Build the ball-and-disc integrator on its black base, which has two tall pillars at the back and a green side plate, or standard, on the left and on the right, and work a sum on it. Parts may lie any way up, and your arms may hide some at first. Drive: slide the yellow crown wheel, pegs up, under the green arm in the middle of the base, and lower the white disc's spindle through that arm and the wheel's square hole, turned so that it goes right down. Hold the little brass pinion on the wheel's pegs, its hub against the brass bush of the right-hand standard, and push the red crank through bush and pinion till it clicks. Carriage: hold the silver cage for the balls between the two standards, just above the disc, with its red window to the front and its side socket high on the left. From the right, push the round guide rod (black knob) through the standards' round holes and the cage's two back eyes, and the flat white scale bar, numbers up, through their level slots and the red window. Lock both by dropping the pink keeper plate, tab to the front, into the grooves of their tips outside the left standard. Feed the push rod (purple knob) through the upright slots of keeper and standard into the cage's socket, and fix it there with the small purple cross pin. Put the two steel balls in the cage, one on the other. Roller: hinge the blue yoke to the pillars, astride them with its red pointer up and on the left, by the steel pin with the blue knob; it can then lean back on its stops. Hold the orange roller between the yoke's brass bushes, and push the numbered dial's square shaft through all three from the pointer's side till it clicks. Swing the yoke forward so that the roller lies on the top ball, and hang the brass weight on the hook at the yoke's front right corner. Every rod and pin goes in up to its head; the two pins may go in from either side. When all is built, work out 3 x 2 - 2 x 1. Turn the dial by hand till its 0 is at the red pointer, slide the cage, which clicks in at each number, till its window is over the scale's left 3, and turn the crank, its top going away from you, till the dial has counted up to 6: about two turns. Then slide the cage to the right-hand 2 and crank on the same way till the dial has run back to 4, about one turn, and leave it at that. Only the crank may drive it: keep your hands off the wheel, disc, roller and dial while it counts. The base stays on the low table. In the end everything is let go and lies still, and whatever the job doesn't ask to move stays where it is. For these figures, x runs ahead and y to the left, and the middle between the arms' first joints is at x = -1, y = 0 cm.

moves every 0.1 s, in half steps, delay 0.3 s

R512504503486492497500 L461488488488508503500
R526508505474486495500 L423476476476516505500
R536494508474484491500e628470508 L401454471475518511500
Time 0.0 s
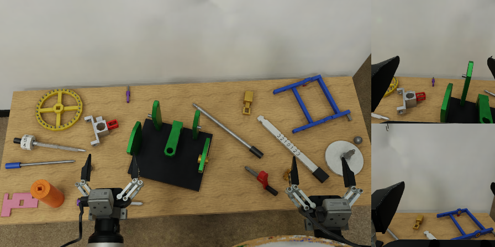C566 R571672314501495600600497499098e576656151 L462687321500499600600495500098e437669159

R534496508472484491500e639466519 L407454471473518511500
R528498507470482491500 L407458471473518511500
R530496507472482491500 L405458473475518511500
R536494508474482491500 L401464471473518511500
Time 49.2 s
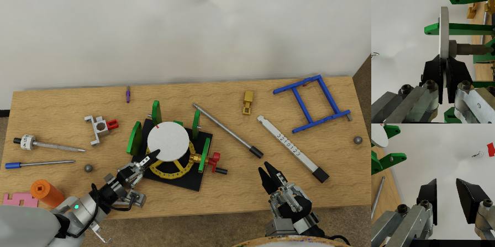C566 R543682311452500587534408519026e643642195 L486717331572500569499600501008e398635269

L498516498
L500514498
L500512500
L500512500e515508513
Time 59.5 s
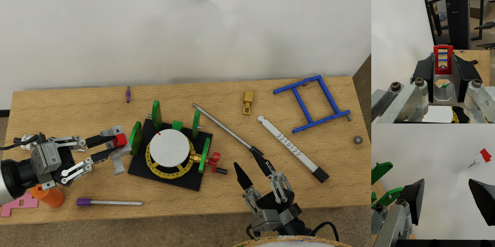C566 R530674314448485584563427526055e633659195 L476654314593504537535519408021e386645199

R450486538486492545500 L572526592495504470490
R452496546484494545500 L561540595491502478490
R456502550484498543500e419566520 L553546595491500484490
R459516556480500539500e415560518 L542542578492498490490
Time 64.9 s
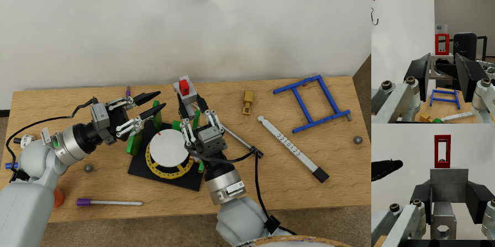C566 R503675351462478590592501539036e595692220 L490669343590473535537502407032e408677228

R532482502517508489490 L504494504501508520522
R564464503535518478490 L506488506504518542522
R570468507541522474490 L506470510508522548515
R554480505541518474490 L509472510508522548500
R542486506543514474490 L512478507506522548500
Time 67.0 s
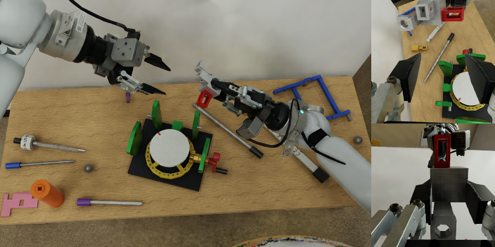C566 R512666349410456508542411482036e616667267 L493661348575566498479520404053e397632270

R454524500511482471490e489432568
R468522500507488478490
R480512503505494488490 Le490468500
R494506504 Le492470500
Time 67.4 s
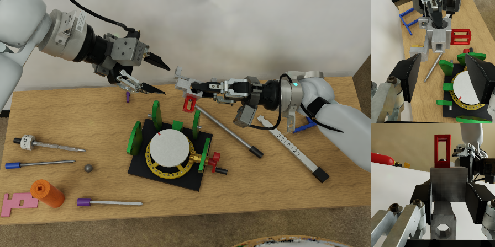C566 R503670348403480491522405477036e616655281 L493661348574567498479520404053e396629270

R498504502e499482512 L496502500
Re502482510
hold
R504500502
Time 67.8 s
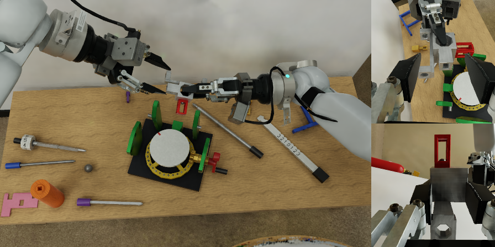C566 R500671348402484488518405476036e614651285 L493661348574567498479520404053e395627270

R504498504
R502498504
R502500502
hold
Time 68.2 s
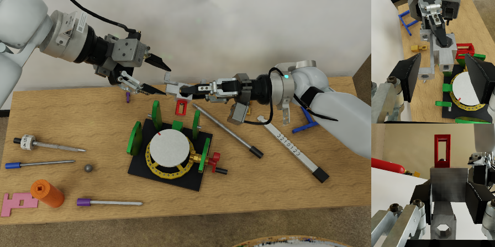C566 R500672348402485487518405476036e614649286 L493661348575567498479520404053e395626270

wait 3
L514514497502494502500
L526524495504490502500
L531530485502494502500
L525526489
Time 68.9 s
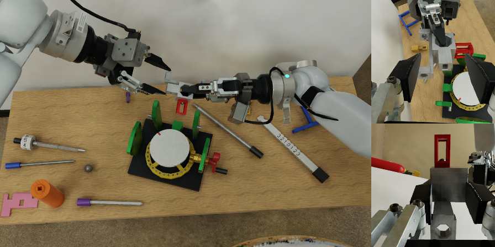C566 R500672348402485488518405476036e614649286 L494661349574567501482521404053e395626269

L518520495500498502500
L516518499e502496502
L514512497e500494504
L510508498
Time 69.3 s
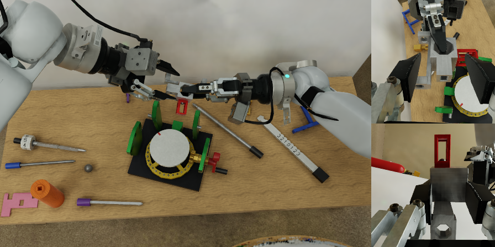C566 R500672348402485488518405476036e614649286 L498665347574567504485522404053e394628268

L512506501
L514510499
L514512499
L512512499
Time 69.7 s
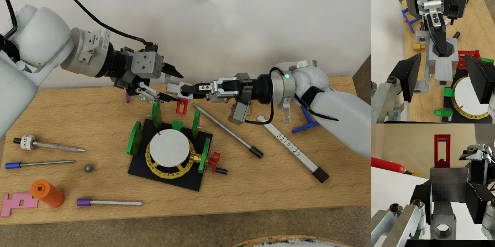C566 R500672348402485488518405476036e614649286 L501668347573568504485522404053e395627269

L508508498500500500460
L504506498500500500460
L502504498498500500460
L500504500498500500467
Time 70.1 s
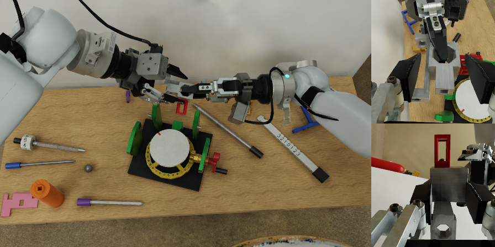C566 R500672348402485488518405476036e614649286 L503669347574568505485523404043e395628269

L500504500500500500467
L500504500500500500467
hold
hold
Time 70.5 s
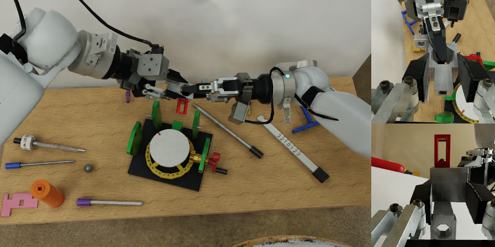C566 R500672349402485488518405476036e614649286 L503669347574568504485523404034e395628269

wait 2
R500498500500500500514
R500500500500500500511
R526502503500500500509
R554508507e516466509 L502496500
R565512513e515462511 L498496502
R557516513 L496498502
R538512508
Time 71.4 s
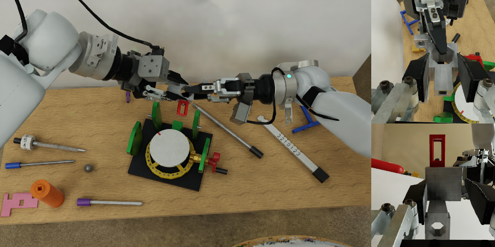C566 R503671348402484487519405476046e615648286 L503670347574567504485522404034e396628269

R524514505
R512510503e500486508
R506508502e498486508
R504510500
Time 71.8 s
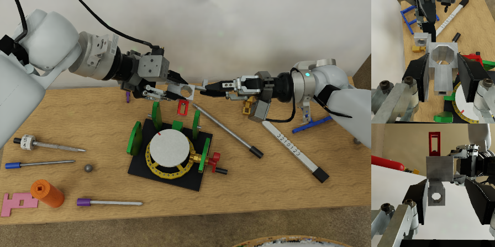C566 R512672350402484487519405476046e617644287 L503670347573568504485522404034e396628269

R504508500
R502508500
R502506500
R502504500
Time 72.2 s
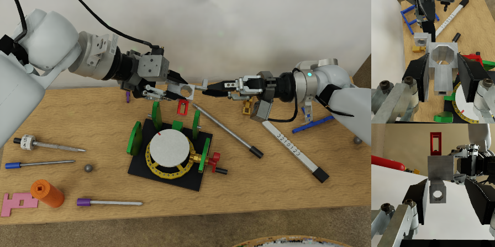C566 R513673350402484488518405476046e617642288 L503670347574568504485522404034e396628269

R502504500
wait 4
R525534489517506487500 L491540474486508493490
R549566480531512472500 L483580447475516485490
R563578475536514468492 L466616452471514485490
R554574469536512468492 L462620464473510487490
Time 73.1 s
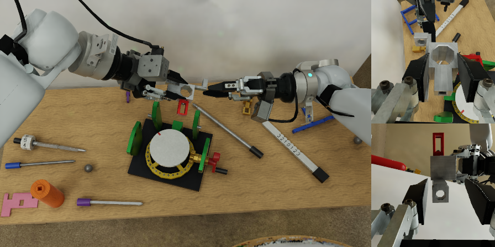C566 R515676350401489489514405470046e621641285 L503670345575566500482521404034e396630269

R550574464536512468494 L459616484476506491490
R552572464536512470500 L456618496480502497490
R552574464536512470500 L460610506488500499490
R550574464536512470500 L463604510492498500490
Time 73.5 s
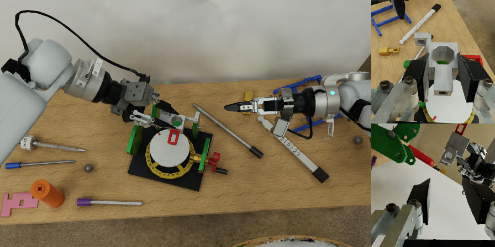C566 R527692347401514500488415448039e632636276 L496690337580557483475506403034e398637268

R550574464536512470500 L480576507
R550574462536512468500 L494554502e513500515
R550574462536512468500 L502530500e507490514
R548574462534512470500 L500520500
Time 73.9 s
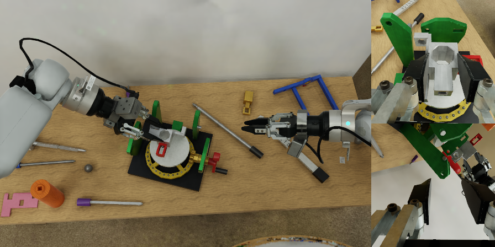C566 R540708342408535518463439430039e642631264 L489710337581555478474499403034e403644270

R546574462531512472500 L502508500
R546572464531512472500 L504502500
R538558470525510477500
R527548471521508483500 Le500484510
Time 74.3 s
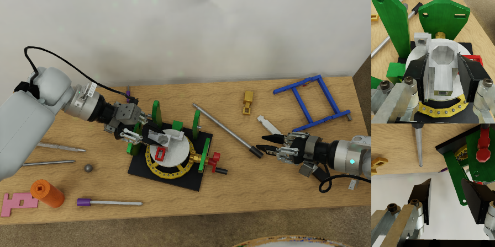C566 R553725338422549539444472422039e648628253 L488716337581555478475498403034e404644272

R517532483515506489500 L504502498e500480510
R509522484506504492500
R502506494e500508490
R496500496e500506492
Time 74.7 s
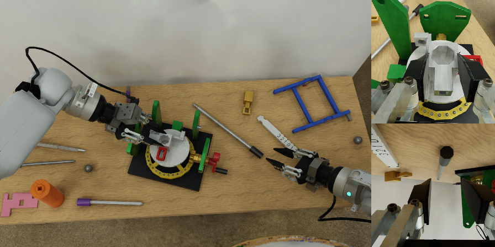C566 R562738333434552555435498424039e649628248 L489717337581555478474498403034e404643273

R496498500
R496496502
R496496502
R496496502
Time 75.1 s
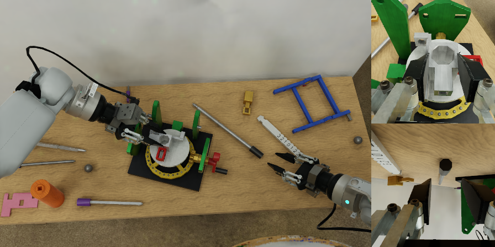C566 R562739332436552556434500425039e649629247 L489717337581555478474498403034e404642273

hold
hold
hold
hold
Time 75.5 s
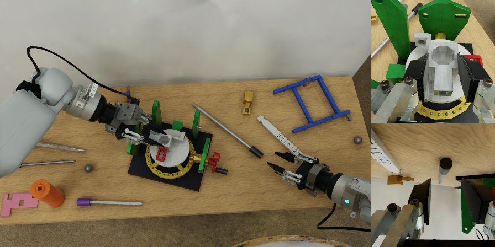C566 R562738332436552556434500425039e649630248 L489717337581555477474498403034e404642273

R485512511
R475524519
R475524523
R485522519
R489518517
R491514514
R498510510
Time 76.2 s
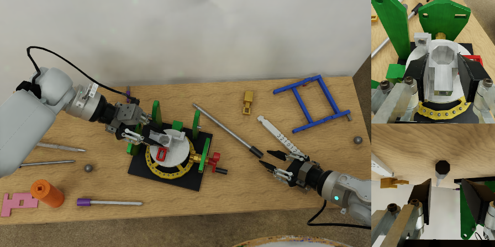C566 R556742335435552556435500424039e647634251 L489717337581555477474498403034e404642274

R498508510
R496510510
R493510512
R495510512
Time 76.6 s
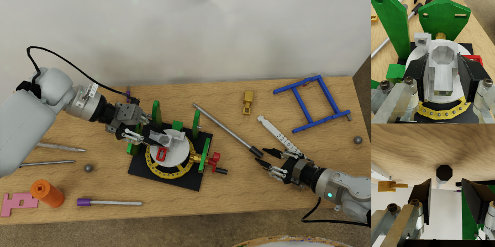C566 R554744337435552556435500424039e645636254 L489717337581555477474498403034e404642274

R496508510
R500506506500500502461
R502502504500500502461
R506502504500502500473
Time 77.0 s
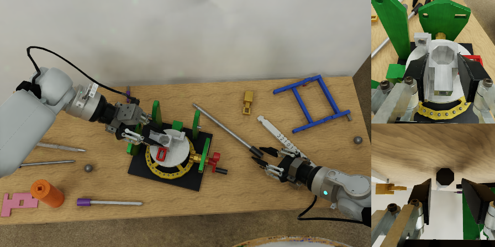C566 R553745339435552556435500424039e644638255 L489717337581555477474498403034e404642274

R504502502500502500483
R502502502500500500483
R502502500500500500483
hold
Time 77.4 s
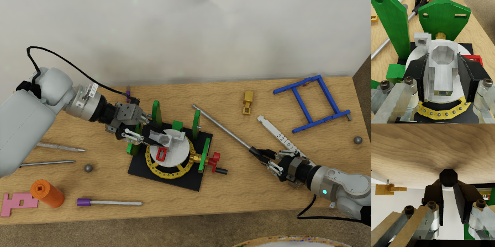C566 R553746339435551556435499424017e644638255 L489717337581555477474498403034e404642274

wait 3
R500476500
R500452500
R501426514500496502490
R501414528500492504490
R520406539498486506490
R534406540494480508490
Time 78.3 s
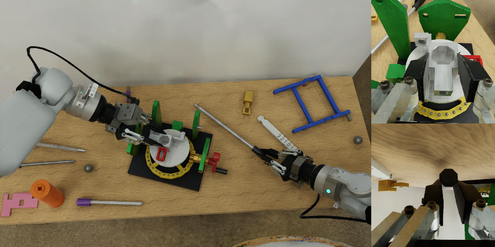C566 R554741339435553555435499424017e645635254 L489717337581555477474498403034e404642274

R553420529492476508490
R563432513492474508490
R571456487490474506490
R571468473490474506490
